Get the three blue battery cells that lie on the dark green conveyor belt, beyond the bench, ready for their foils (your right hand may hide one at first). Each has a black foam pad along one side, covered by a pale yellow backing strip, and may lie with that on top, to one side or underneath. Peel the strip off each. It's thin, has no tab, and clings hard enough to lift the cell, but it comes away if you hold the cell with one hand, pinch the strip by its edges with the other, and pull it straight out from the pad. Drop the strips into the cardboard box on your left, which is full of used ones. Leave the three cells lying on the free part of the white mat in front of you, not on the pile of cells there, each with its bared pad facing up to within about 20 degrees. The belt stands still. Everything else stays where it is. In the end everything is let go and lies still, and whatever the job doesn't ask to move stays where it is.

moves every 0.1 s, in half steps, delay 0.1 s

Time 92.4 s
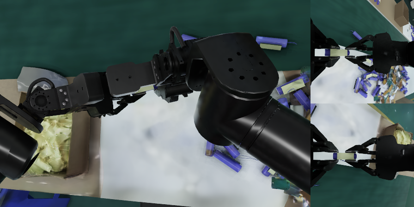C572 R452657273448585495477492597018e542593218 L442655270563575521523508403018e358599192

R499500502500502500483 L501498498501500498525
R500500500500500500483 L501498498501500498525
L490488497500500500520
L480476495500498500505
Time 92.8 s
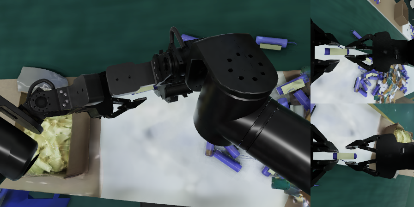C572 R452657273448585495478492597018e542593218 L442655270563575521523508403041e356597191

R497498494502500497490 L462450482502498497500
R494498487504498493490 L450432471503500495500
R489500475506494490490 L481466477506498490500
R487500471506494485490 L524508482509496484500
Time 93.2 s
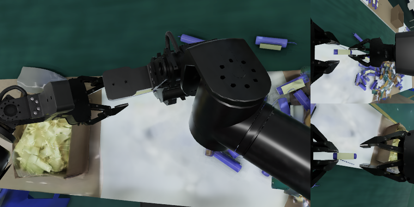C572 R451657271452588497476491597018e542593218 L436645266566571524524510404042e351594186

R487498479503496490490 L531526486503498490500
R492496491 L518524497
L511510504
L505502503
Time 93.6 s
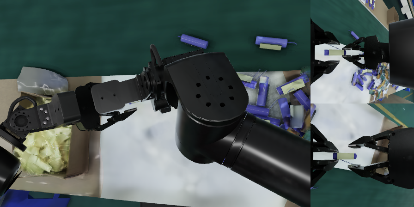C572 R449657268456590497474490596018e541594219 L440649264569568525525510404042e352596183

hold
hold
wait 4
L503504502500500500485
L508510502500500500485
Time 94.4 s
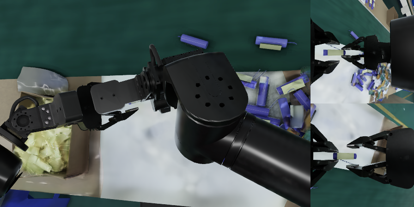C572 R449657268456590497474490596018e541594219 L441649265568568526526510404037e353596183

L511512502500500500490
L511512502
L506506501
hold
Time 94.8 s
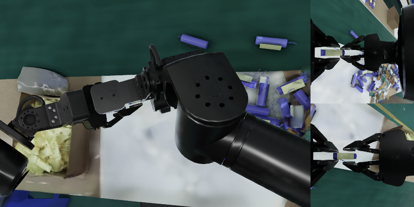C572 R449657268456590497474490596018e541594219 L442651265568568526526510404027e354597184

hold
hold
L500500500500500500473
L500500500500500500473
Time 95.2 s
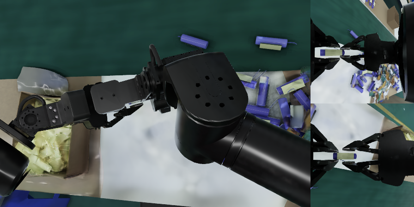C572 R449657268456590497474490596018e541593219 L442651265568568526526510404016e354597184

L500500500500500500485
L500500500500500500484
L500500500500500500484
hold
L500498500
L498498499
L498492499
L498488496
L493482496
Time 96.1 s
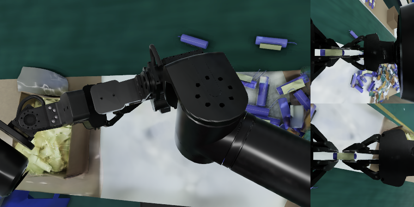C572 R449657268456590497474490596018e541593219 L442650265568568526525511404017e353597184

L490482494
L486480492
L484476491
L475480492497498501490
